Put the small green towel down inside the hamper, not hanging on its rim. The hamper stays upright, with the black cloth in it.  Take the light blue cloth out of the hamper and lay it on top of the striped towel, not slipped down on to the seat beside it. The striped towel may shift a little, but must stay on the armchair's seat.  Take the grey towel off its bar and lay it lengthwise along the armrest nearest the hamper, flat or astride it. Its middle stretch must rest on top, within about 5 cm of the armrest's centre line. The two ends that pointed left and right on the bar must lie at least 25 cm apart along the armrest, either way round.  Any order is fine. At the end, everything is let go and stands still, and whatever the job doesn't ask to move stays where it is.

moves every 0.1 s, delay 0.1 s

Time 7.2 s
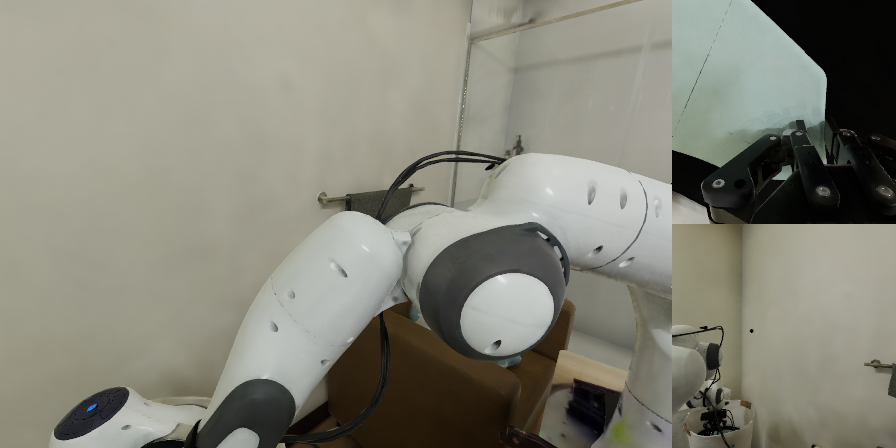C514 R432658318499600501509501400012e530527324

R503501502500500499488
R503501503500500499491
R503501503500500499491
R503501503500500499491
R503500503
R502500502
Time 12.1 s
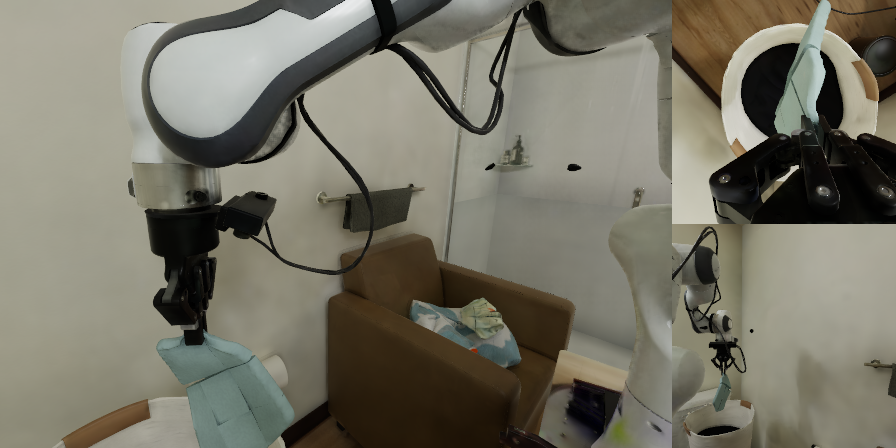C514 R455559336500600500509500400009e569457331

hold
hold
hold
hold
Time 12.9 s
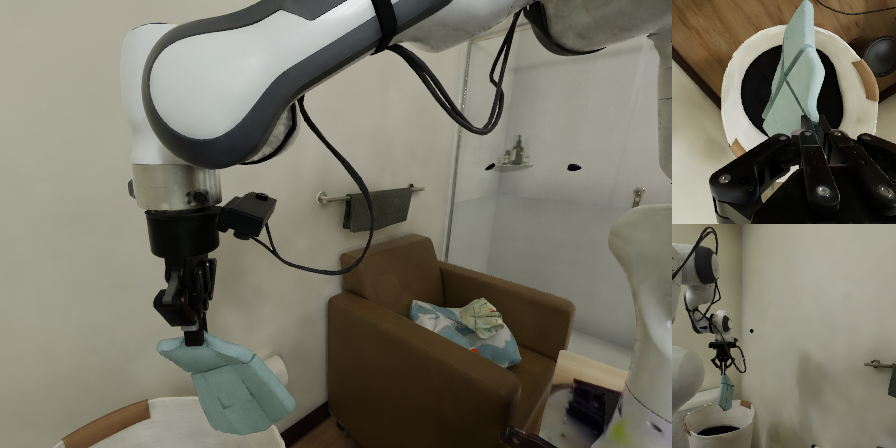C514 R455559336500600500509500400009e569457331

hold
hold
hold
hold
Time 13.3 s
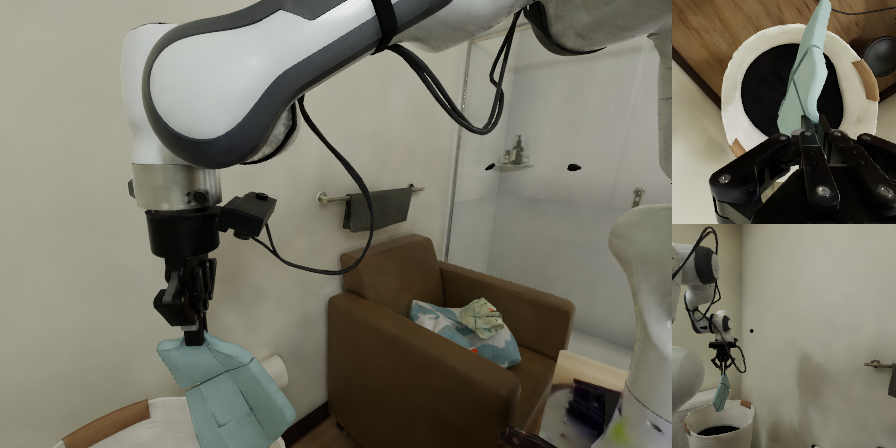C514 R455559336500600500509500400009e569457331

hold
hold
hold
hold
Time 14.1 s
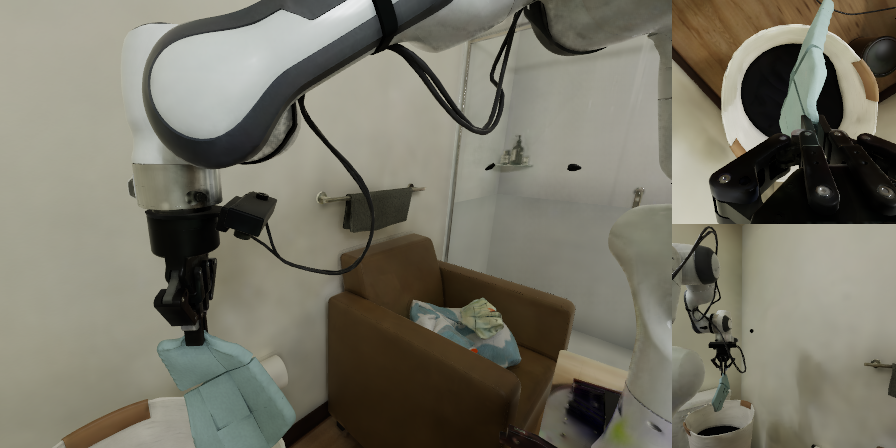C514 R455559336500600500509500400009e569457331

hold
hold
hold
hold
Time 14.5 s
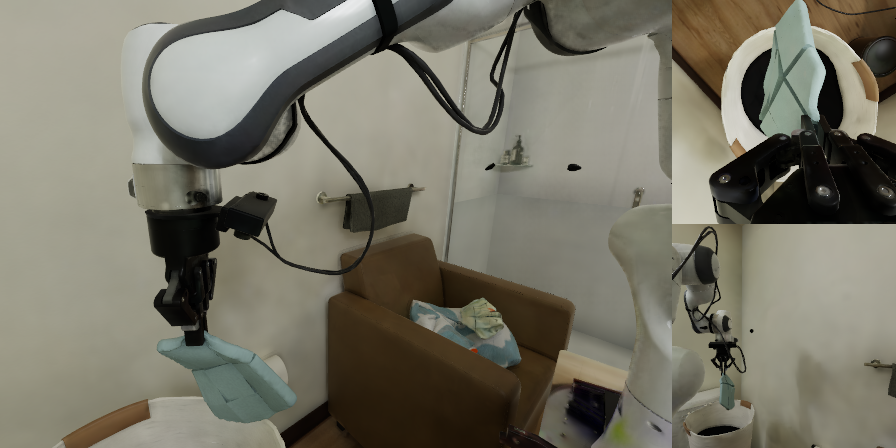C514 R455559336500600500509500400009e569457331

hold
hold
hold
hold
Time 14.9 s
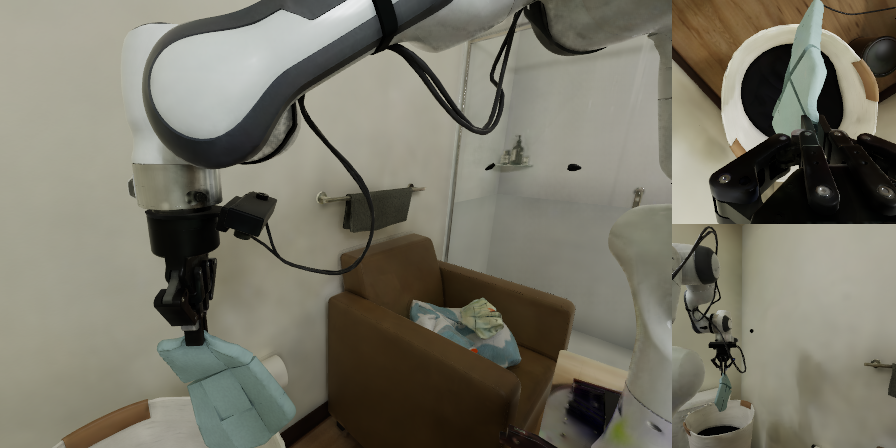C514 R455559336500600500509500400009e569457331

hold
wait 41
R498501505e498501501
R495503519500499501491e496503505
R490507541e491506511
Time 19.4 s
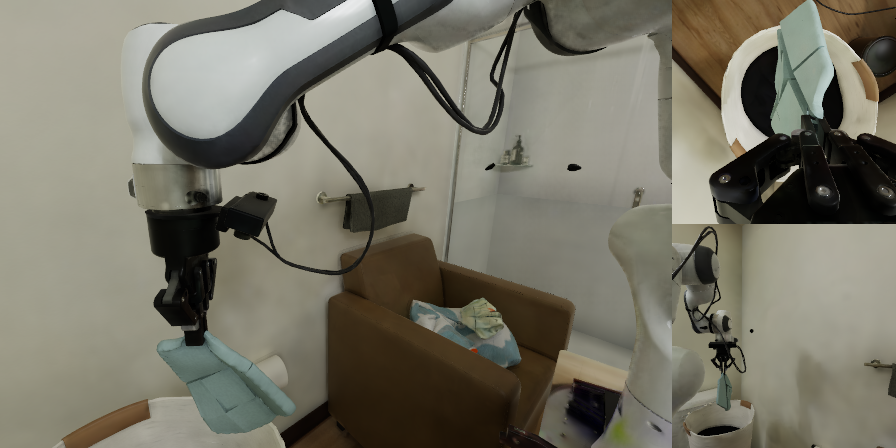C514 R455559336500600500509500400009e569457332

R486512569501499503491e486510520
R483519598501498504491e481515529
R483525624502497505491e477520538
R488530646503496505491e474525547
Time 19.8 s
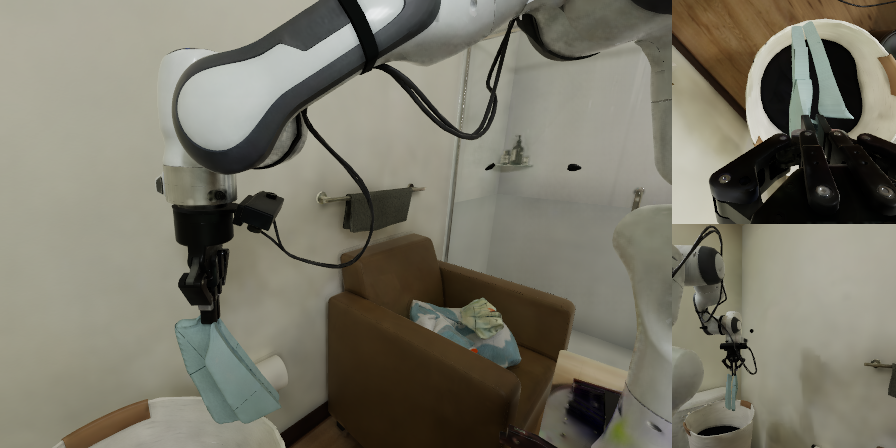C514 R453562359496600502507502400009e568459337

R490524609502496504491e478522537
R498526621503496504491e480525543
R509528636504495505491e484529551
R507522607503495504491e487524541
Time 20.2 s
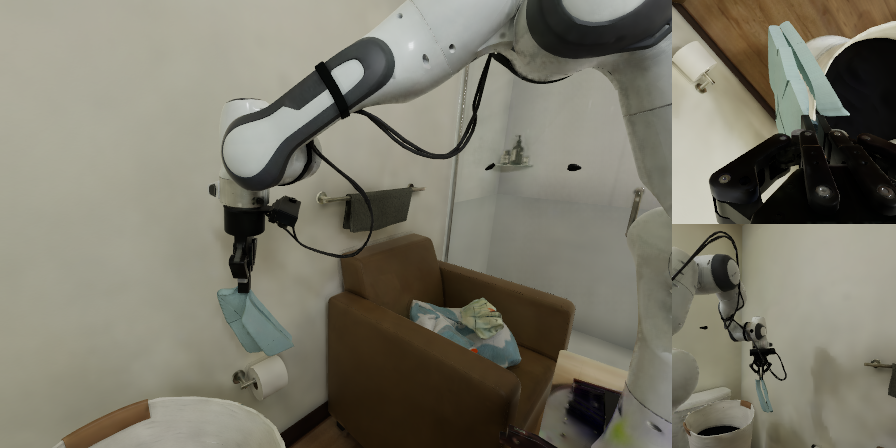C514 R455569397491599505508506400009e564464349

R525527633505496504491e492529552
R543532652506496504491e498534561
R533526618505496503491e498529549
R556531638506496502491e505534559
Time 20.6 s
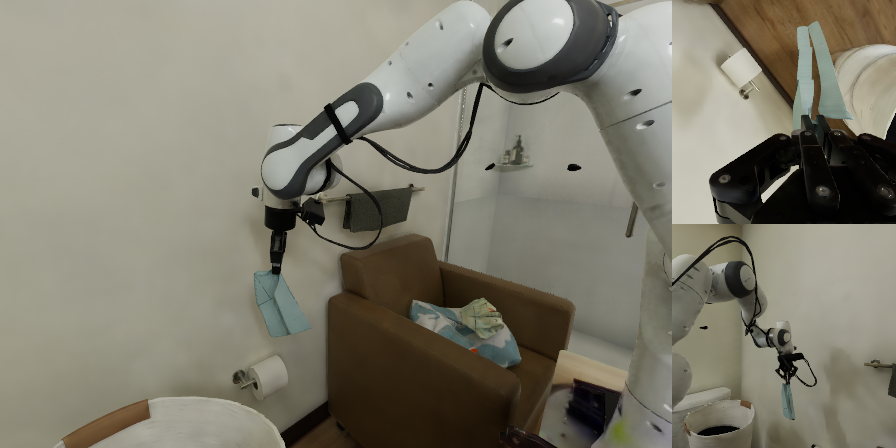C514 R468575437488599512508513401009e564469362

R535523592504496502491e503527541
R559528614506496502491e511532551
R588533634508496501491e522537559
R572528608507497501491e519532549
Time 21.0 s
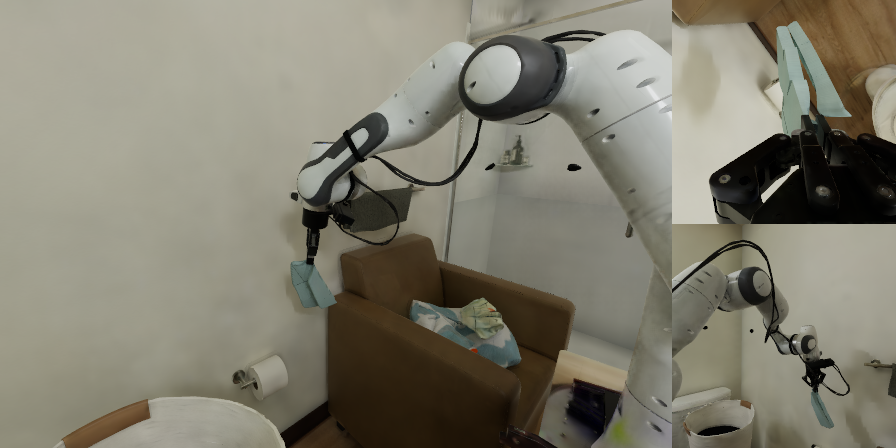C514 R486582470487597518509520402009e568476375

R599533619508497500491e529537555
R563525578505497501491e519529538
R587528588507496500491e529534543
R613531595508496499491e539538546
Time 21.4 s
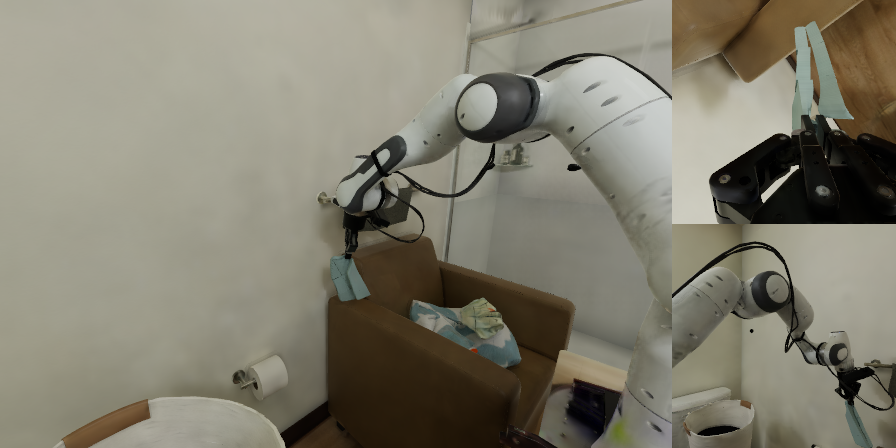C514 R516589499488596526509527404009e577482388

R591526576506497499491e532533537
R612530577507498498491e541537539
R619531571507498497491e545538536
R585525552506497498491e534532527
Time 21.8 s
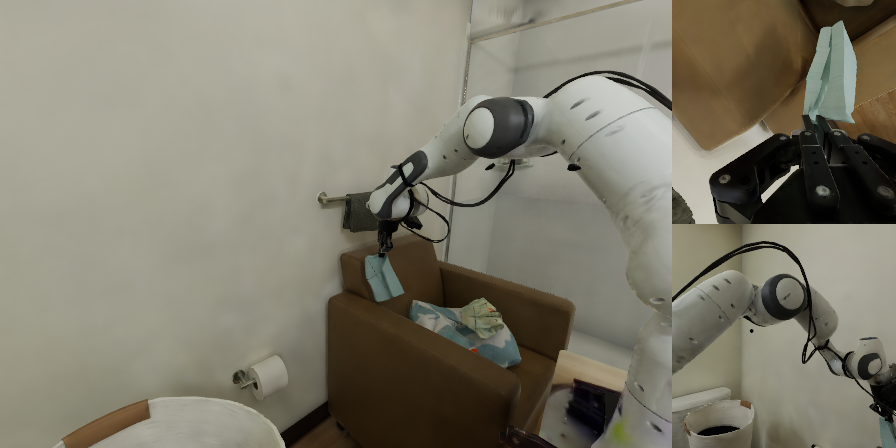C514 R551596521492594533510533406009e588489397

R595526549506497498491e538533526
R594525543506497497491e538533523
R595524538506497497491e539532520
R585522532505497497491e536530517
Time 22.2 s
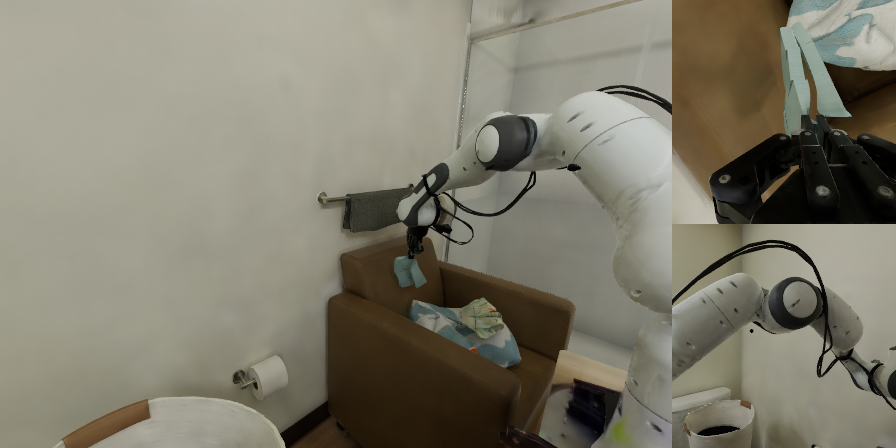C514 R582601533497592538511538408009e598495403

R560518523503497499491e527525513
R528513516502497500491e515520509
R505508512501497501491
R494506509501497502491
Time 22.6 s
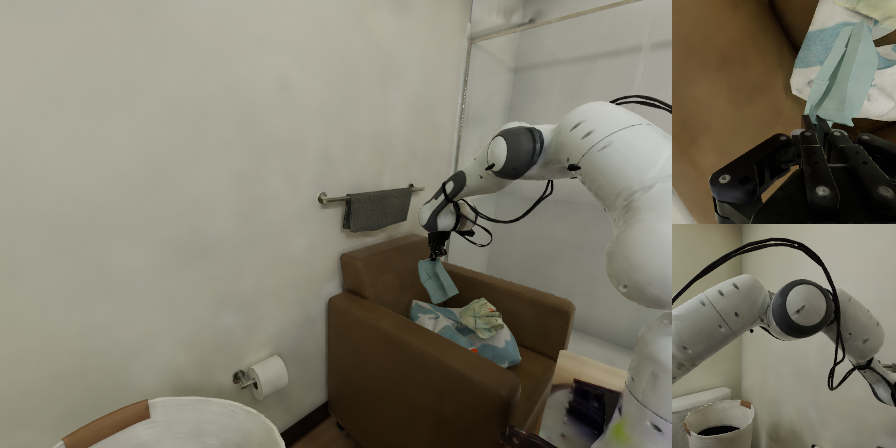C514 R599604537499592540512540409009e605498405

R494506508501497502491
R497507507
R500507507
R501507506
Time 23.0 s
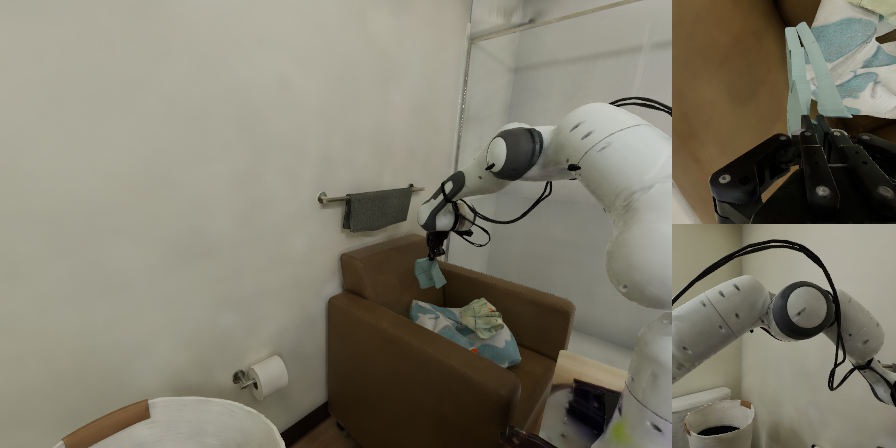C514 R597605538498591540513540409009e605500406

R501505505
R501503503
hold
hold
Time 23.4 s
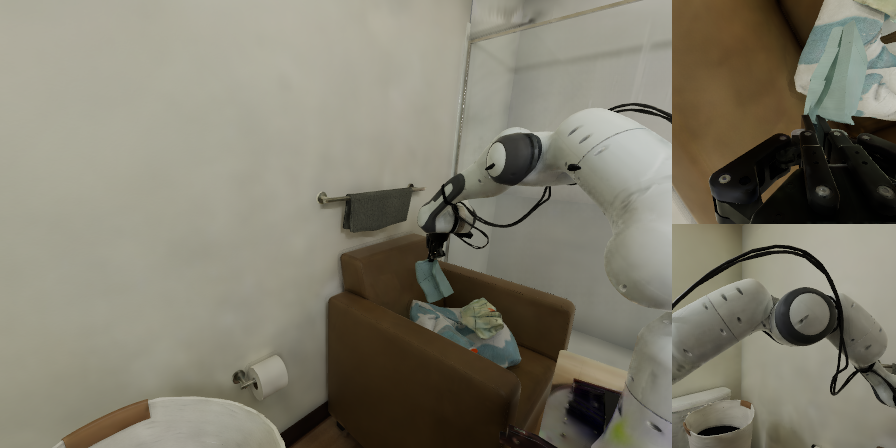C514 R597606539497591541514541410009e605501407

R499498499
R499498499
R500499498
R500499498
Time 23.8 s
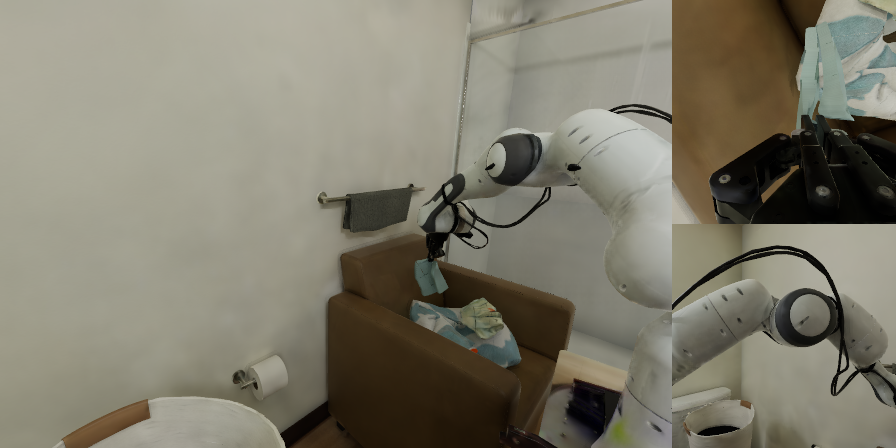C514 R597606539497591541514541410009e606502407

R500500498
R500500498
R500499498
R500500498
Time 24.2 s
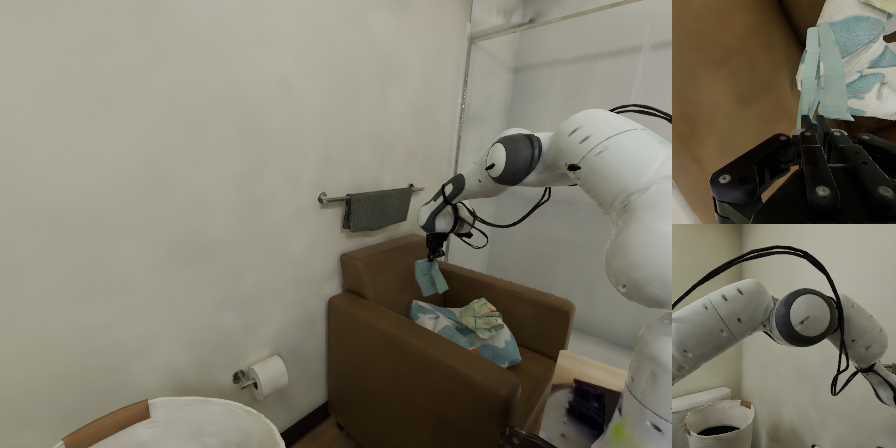C514 R597606539497591541514541410009e606502407

R500500498
R500500498
R500500498
R500500498
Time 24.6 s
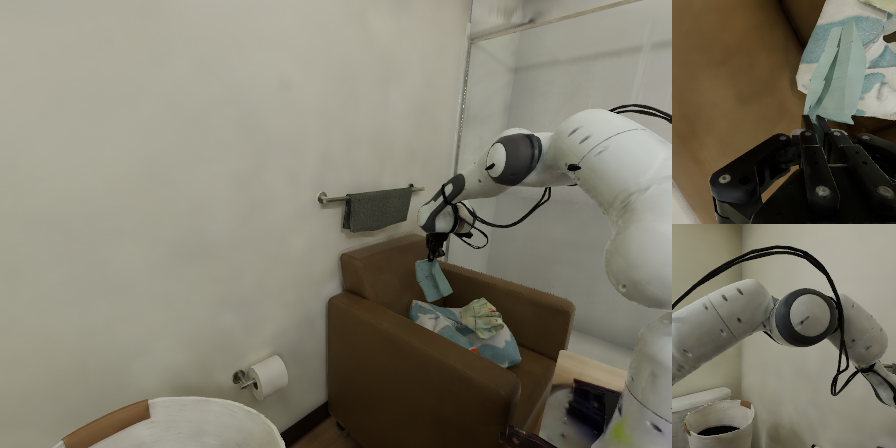C514 R597606539497591541514541410009e606502407

R500500498
R500500498
R500500498
R500500498
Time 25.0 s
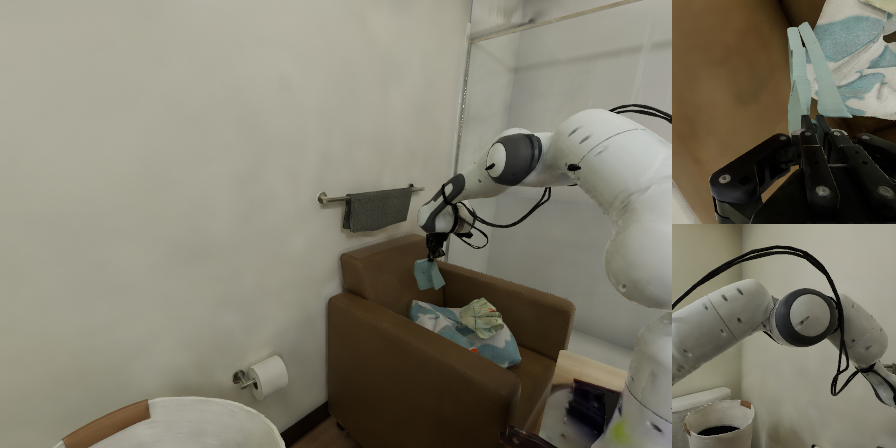C514 R597606539497591541514541410008e606502407

R500499498
hold
hold
hold
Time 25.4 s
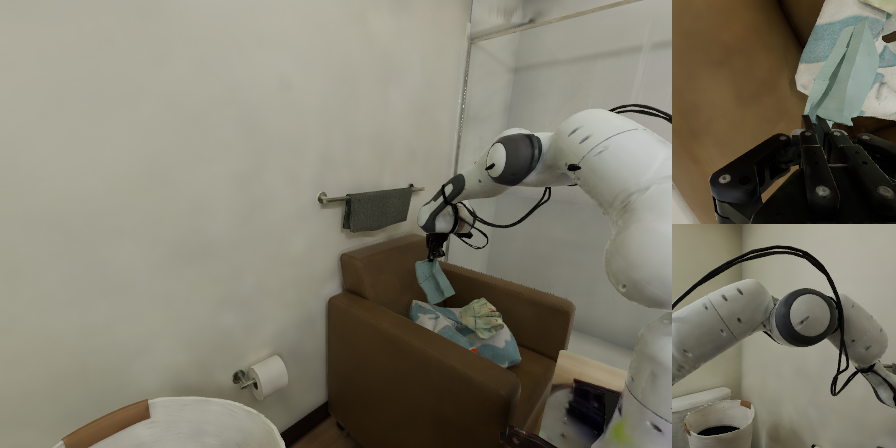C514 R597606539497591541514541410008e606502407

hold
hold
hold
hold
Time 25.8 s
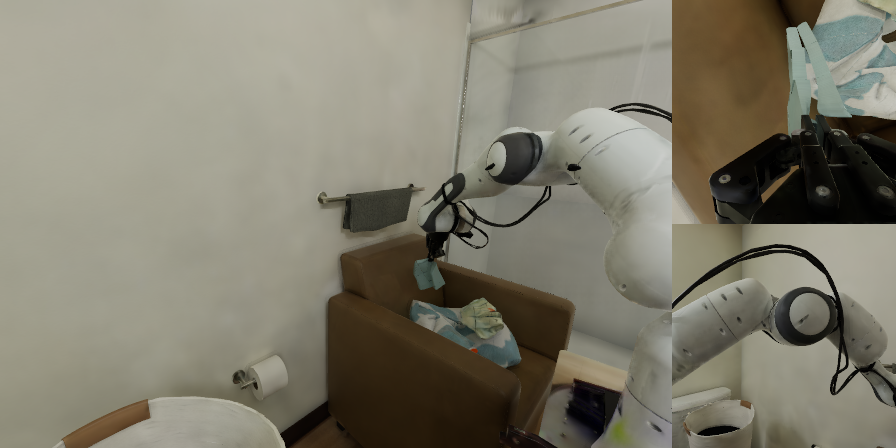C514 R597606539497591541514541410008e606501407

hold
hold
hold
hold
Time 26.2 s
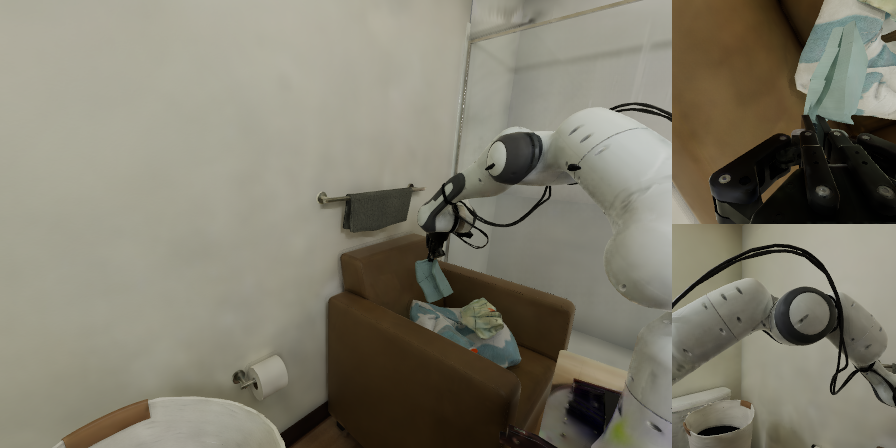C514 R597606539497591541514541410008e606501407

hold
hold
hold
hold
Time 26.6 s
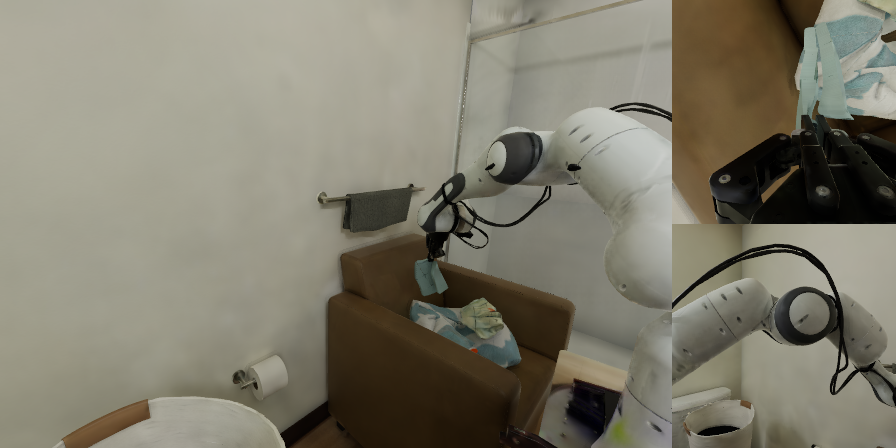C514 R597606539497591541514541410008e606501407

hold
hold
hold
hold
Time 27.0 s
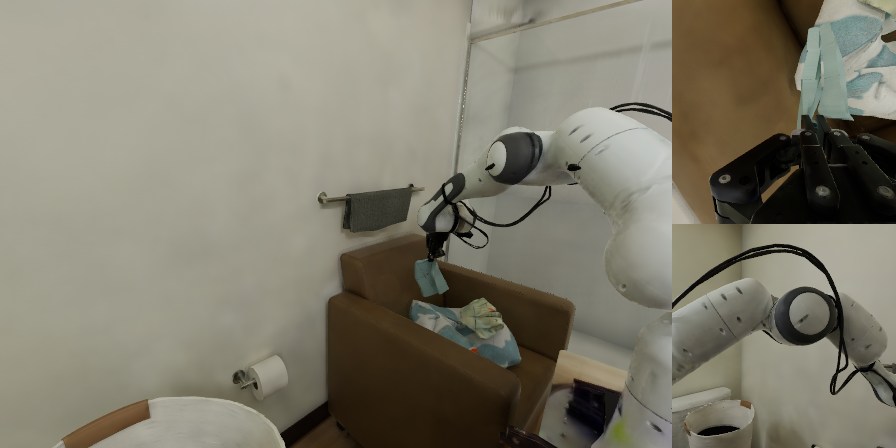C514 R597606539497591541514541410008e606501407

hold
hold
hold
hold
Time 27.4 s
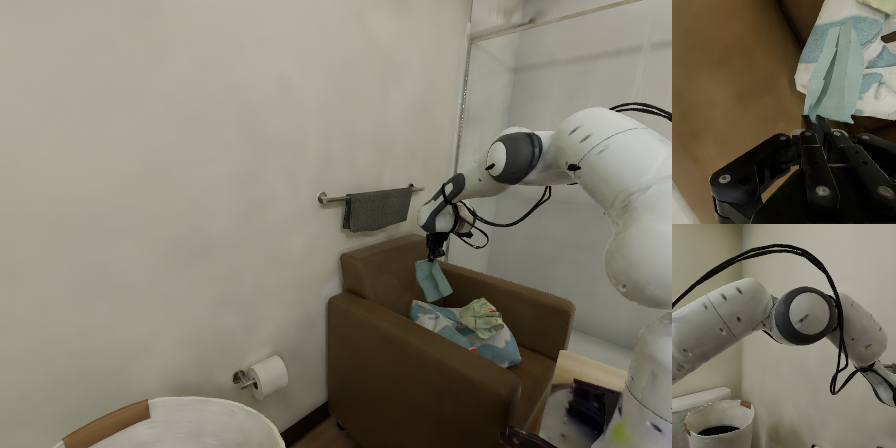C514 R597606539497591541514541410008e605501407

hold
hold
hold
hold
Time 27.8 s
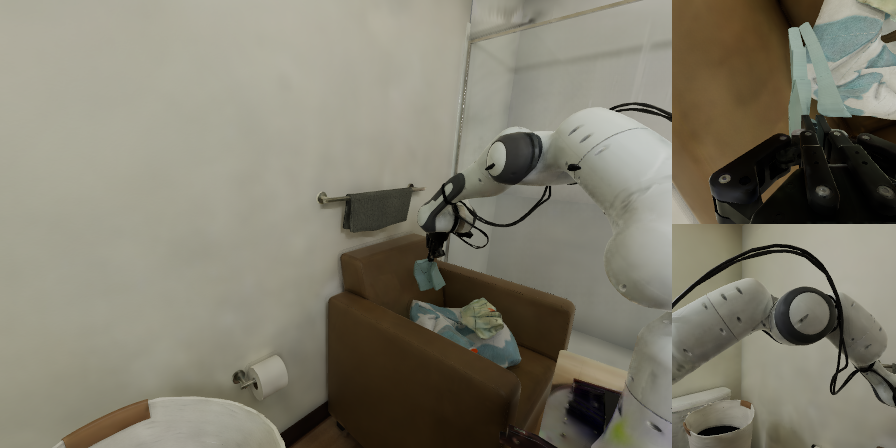C514 R597606539497591541514541410008e605501407

hold
hold
hold
hold
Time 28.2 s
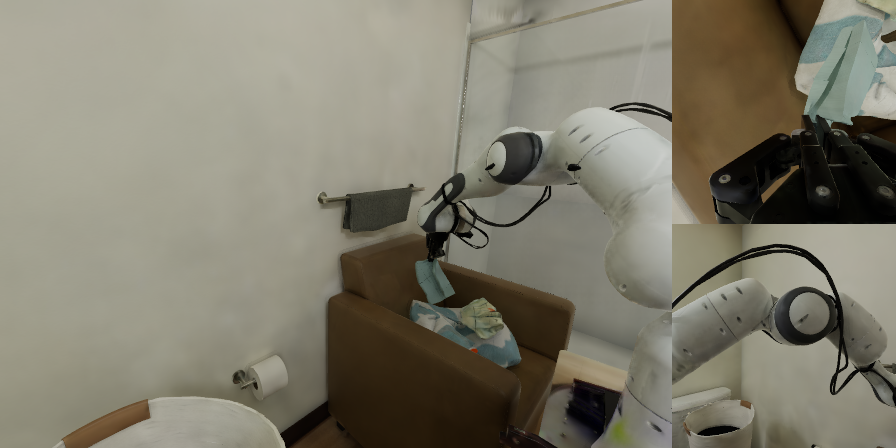C514 R597606539497591541514541410008e605501407

hold
hold
hold
R500515501500501500491
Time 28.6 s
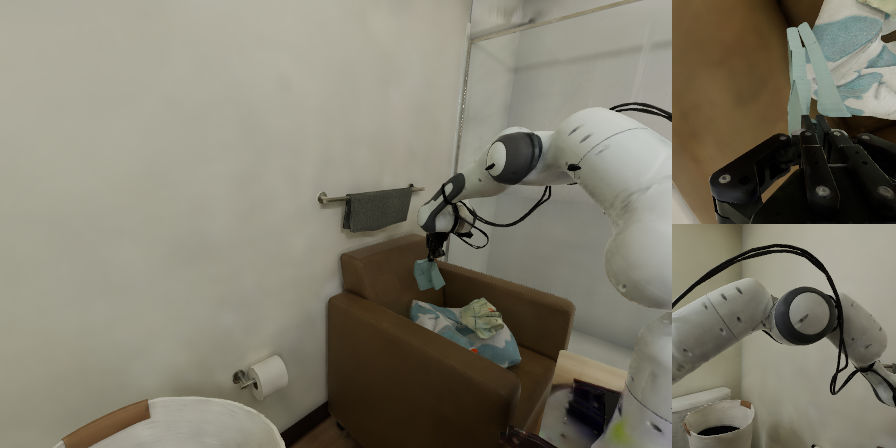C514 R597606539497591541514541410008e605501407

R500530502501502501491
R500545504
R500543506502502501491
R500541499503502501491
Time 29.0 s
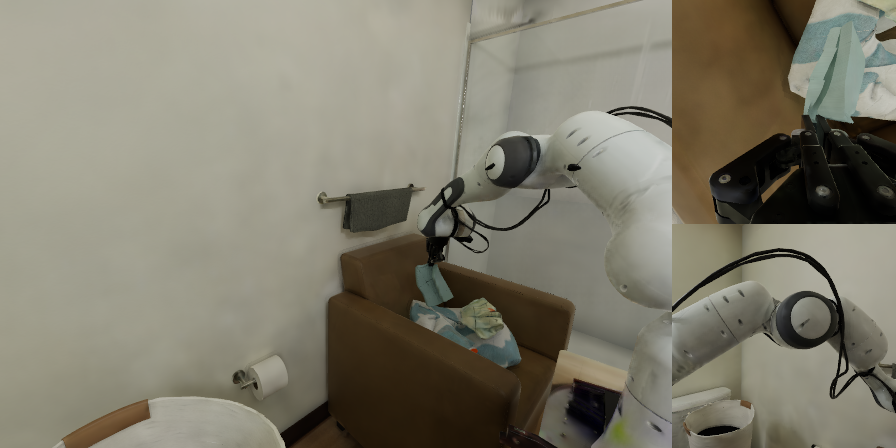C514 R597614537497592539512539409008e605504407

R500537490503502501491
R500537480503501501491
R500527482
R501526474
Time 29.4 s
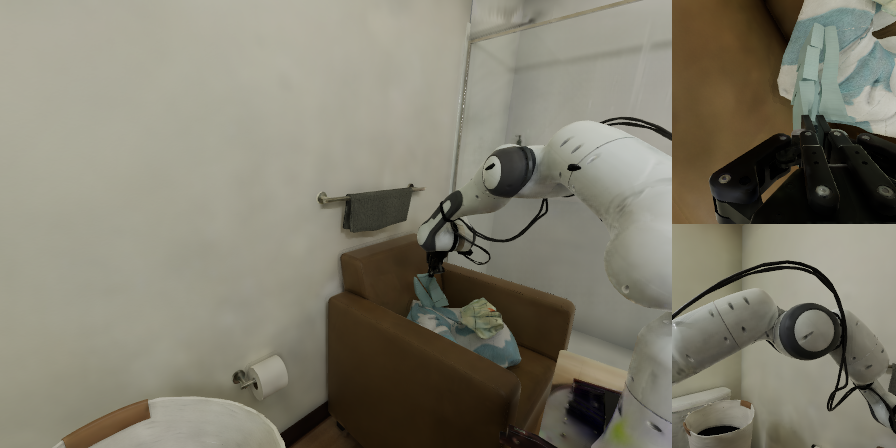C514 R597623534497591541511541409008e605508409

R503526466
R503527458500501501491
R502521462
R501521462
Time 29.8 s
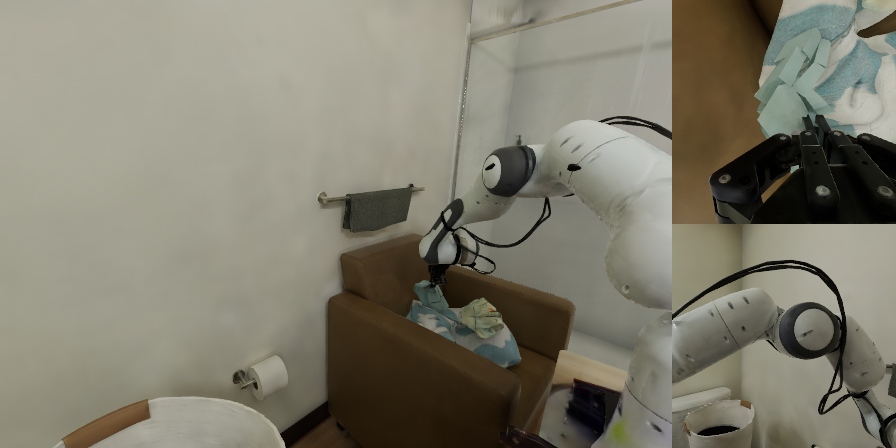C514 R598632525498591541510541409008e605507408

R500521461
R500523462
R499526463
R498525468
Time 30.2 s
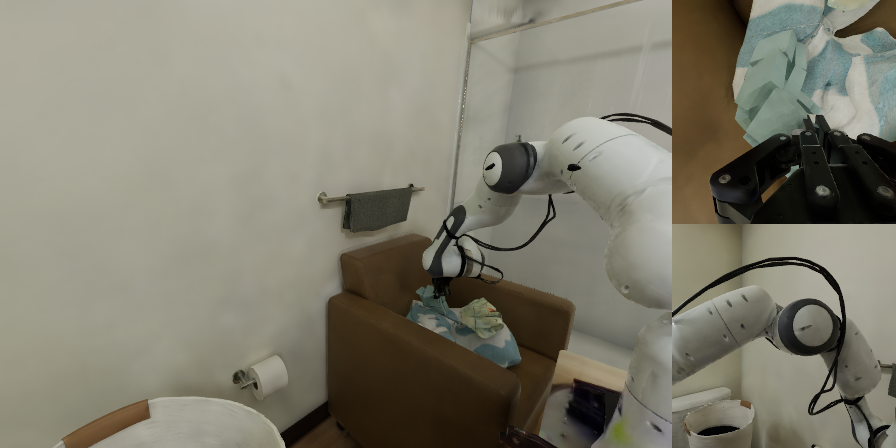C514 R599639516498592540510540409008e605506408

R497522474
R496515483
R495514488
R494514491
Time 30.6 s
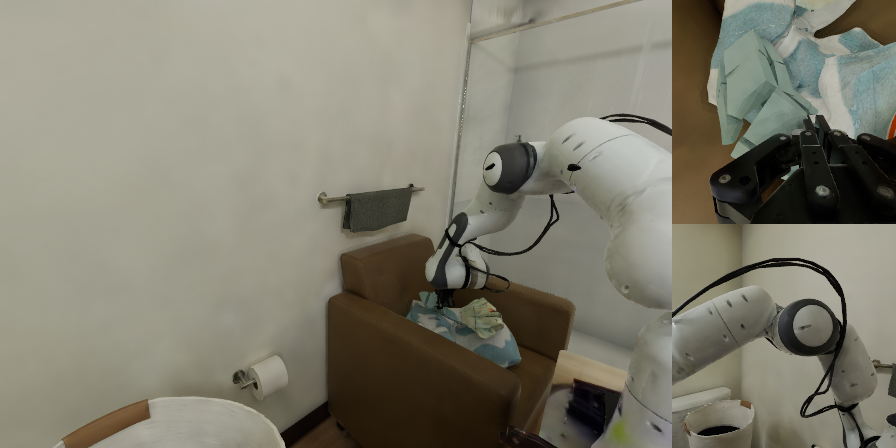C514 R600644509499592539510539408008e605506408

R494515492
R494515493
R495514494
R494512495
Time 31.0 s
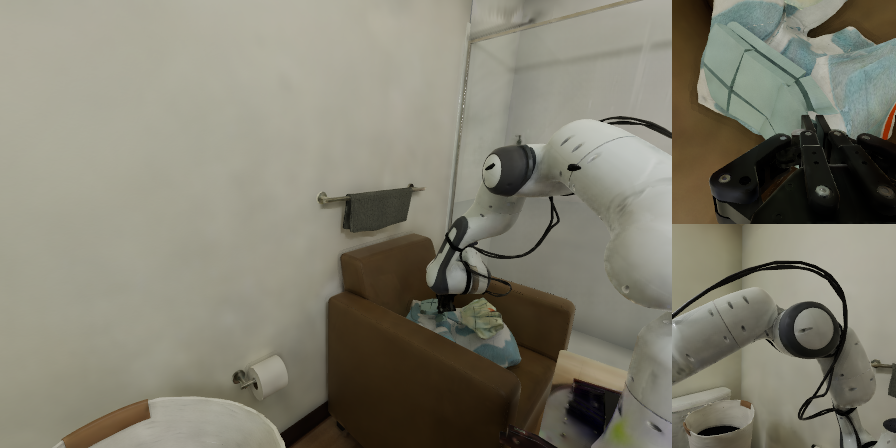C514 R600647507499592539510539408008e605508408

R494512495
R494511495
R494509496
R494507498
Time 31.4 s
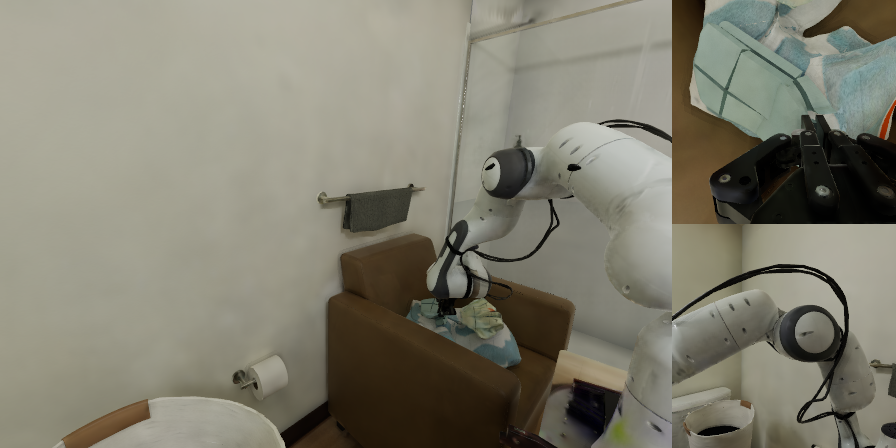C514 R601650505499592539510539408008e605509409

R494505499
R494503500
R494503500
R494503500
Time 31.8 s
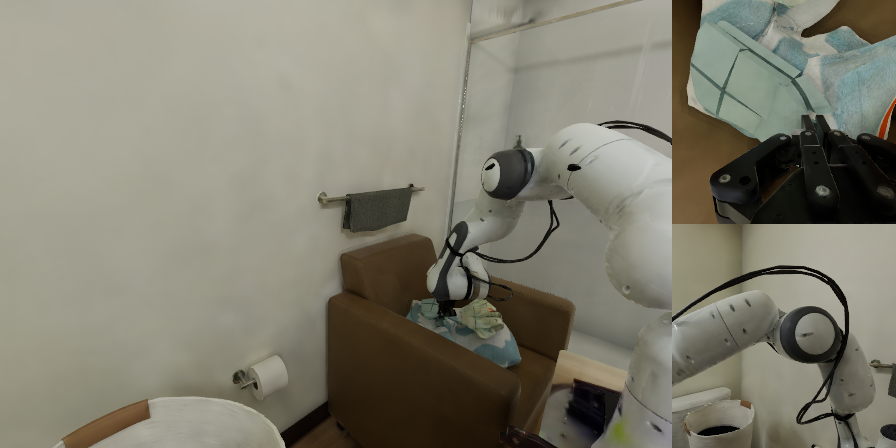C514 R600650505498592540510540409008e605510409

R495503500
R497503500
hold
hold
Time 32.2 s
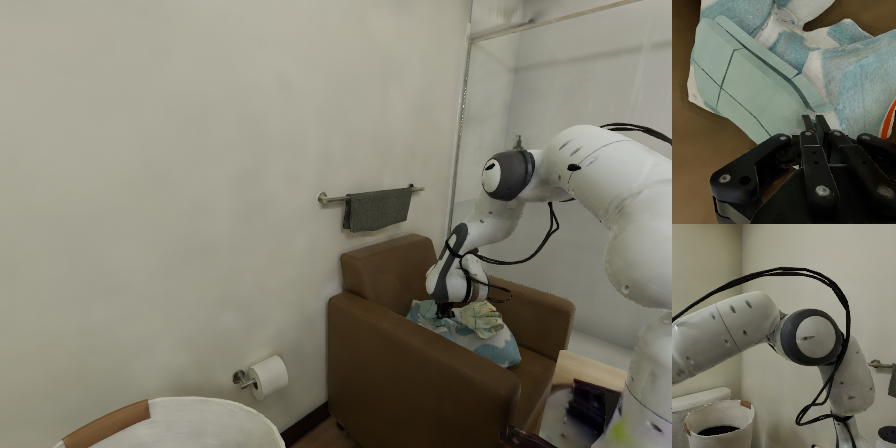C514 R599651505497591541509541409008e606510409

hold
hold
hold
hold
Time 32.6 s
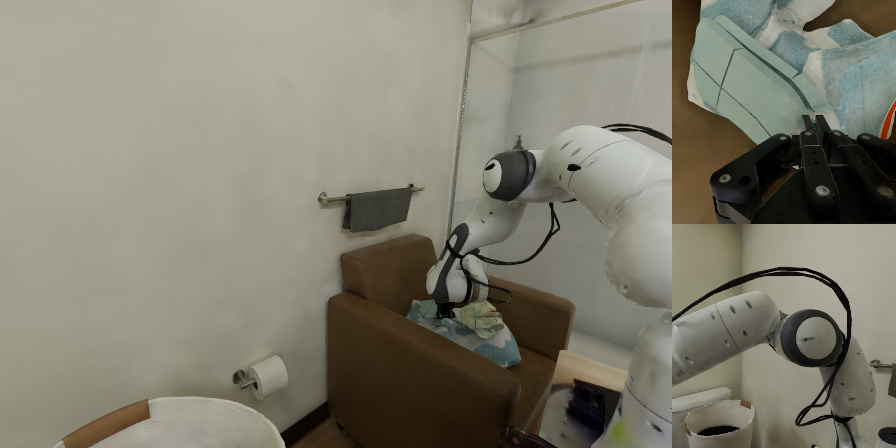C514 R599651505497591541509541409008e606510409

hold
hold
hold
R500499501500500499526
R500499501500500499526
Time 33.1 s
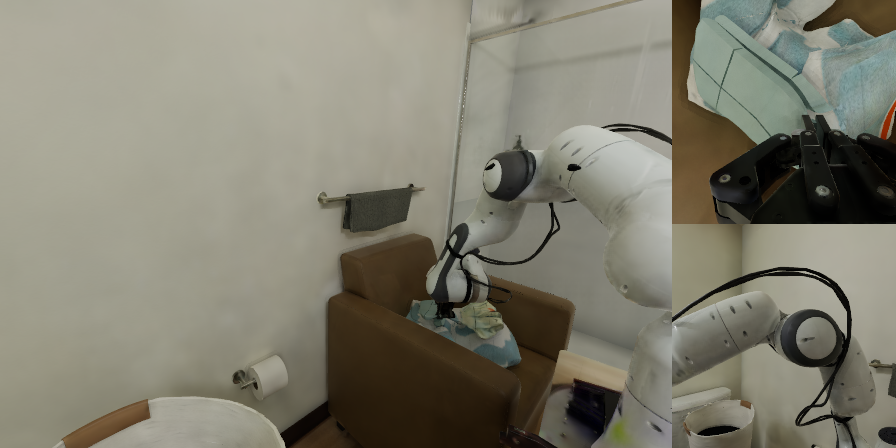C514 R599651505497591541510541409014e606510409

R500499501500500499526
R500499500500500499516
R500500500500500499507
hold
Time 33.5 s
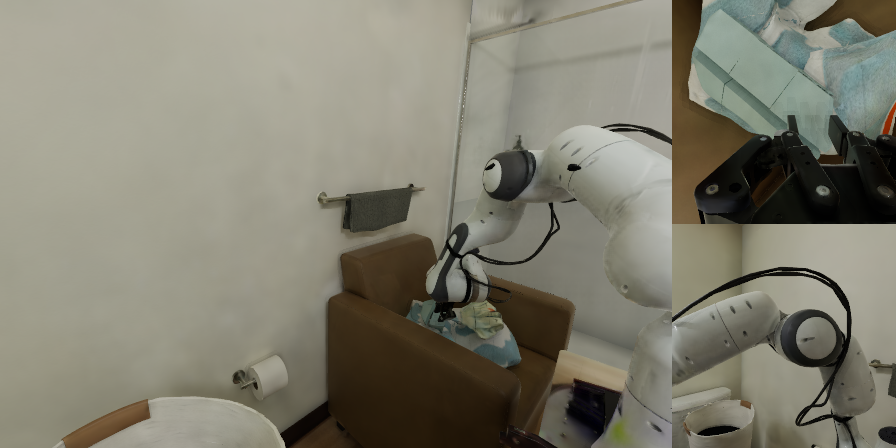C514 R599651505497591541510541409035e606510409

hold
R502500500
R502500500
hold
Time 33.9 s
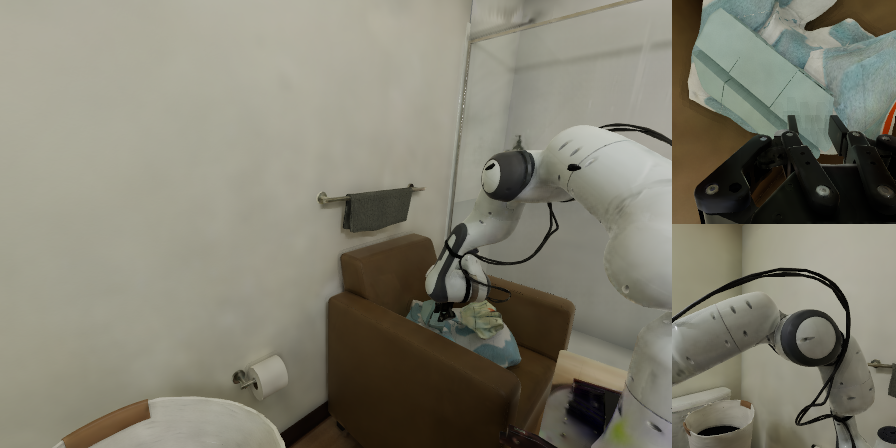C514 R599651505497591541510541409035e605510409

hold
hold
R506479497
R511458495499500500500
R528447493498499499540
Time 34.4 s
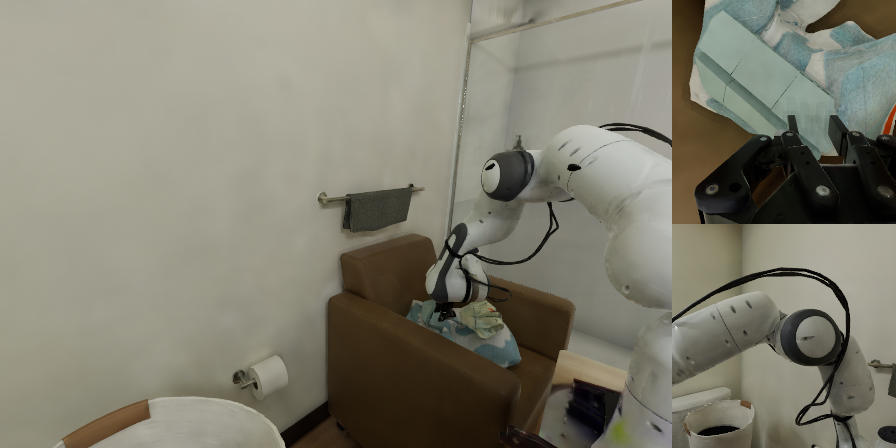C514 R600646507498590543510543410036e607506408

R544443489496498498540
R553454485494497497540
R554465484493497497540
R548475484494496497531
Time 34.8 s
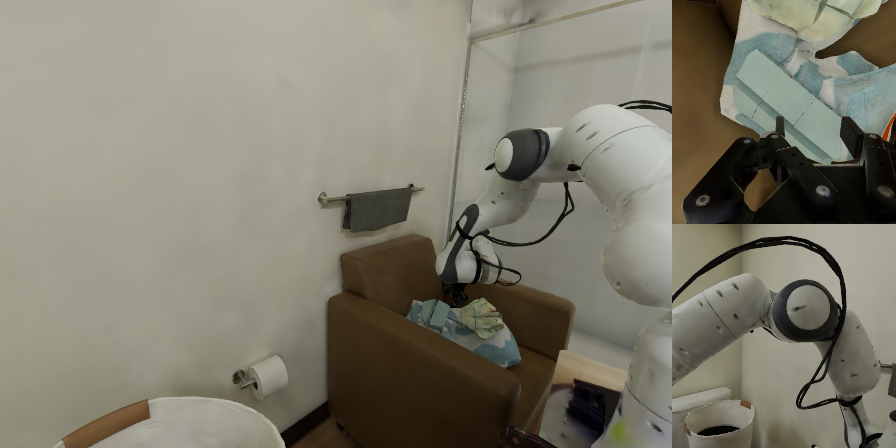C514 R614633508501591541511541409066e611498406

R543481486494496497522
R540483488495496497513
R537484489495496498500
R527487490495496498500
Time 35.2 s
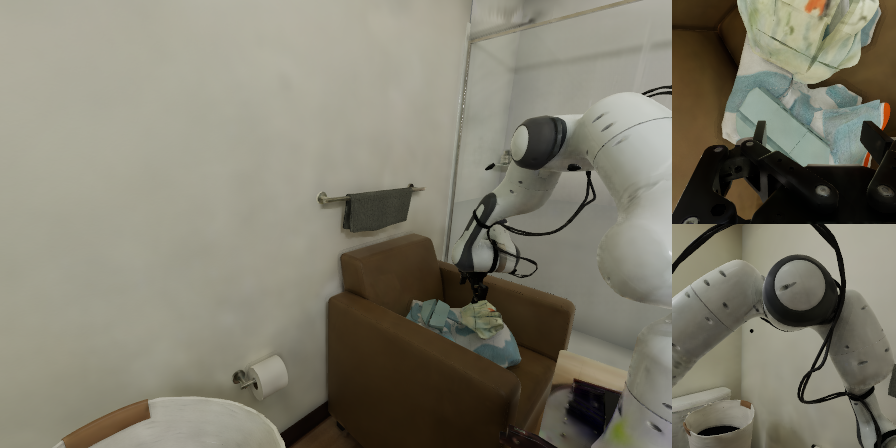C514 R628628507504592539514538408088e617493403

R524488490496496499500
R519489492496496499500
R517490492496496499500
R515491493497497499500
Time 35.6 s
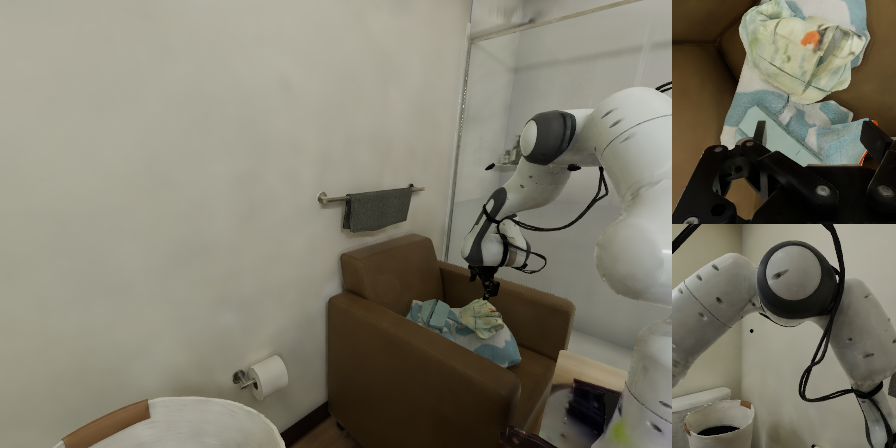C514 R635625507505593537515535408088e621491402

R512492494497497500500
R510494494497497500500
R509495494497497500500
R509495495497497500500
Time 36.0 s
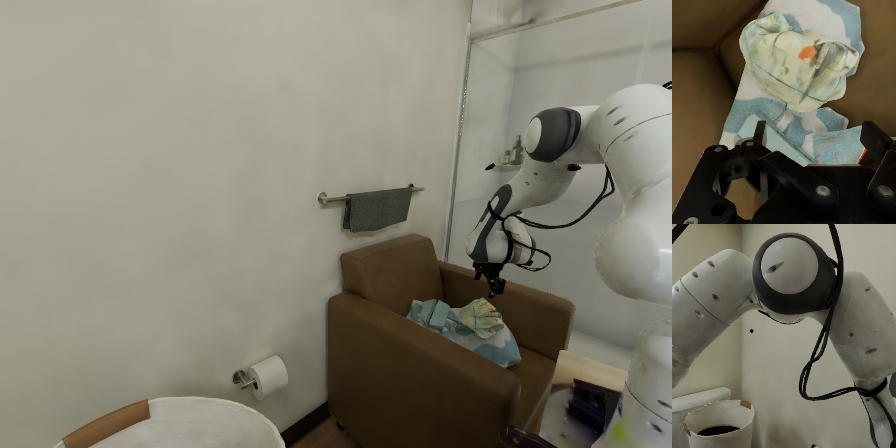C514 R639623506506593536516535408088e622489401

R509495496497497500500
R508495497498497500500
R506496497498497500500
R503497497498497500500
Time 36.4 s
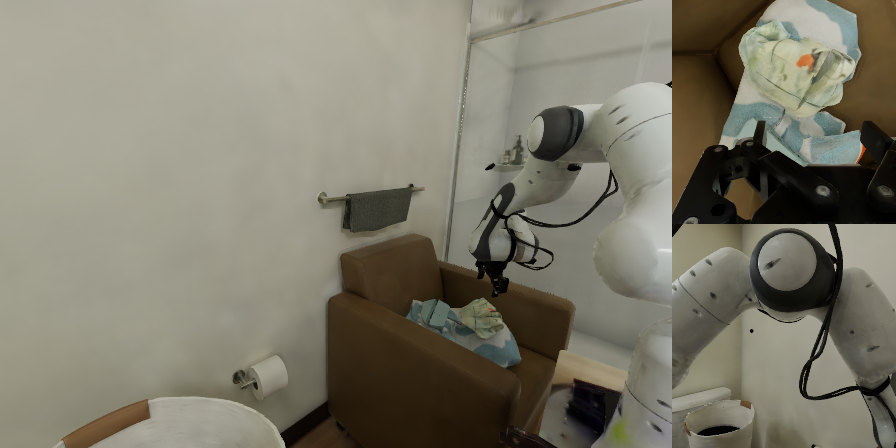C514 R642622506507593535517534407088e623489401

R501498497498498501500
R500498497498498501500
R500498497498498501500
R500498497498498501500
R500498497
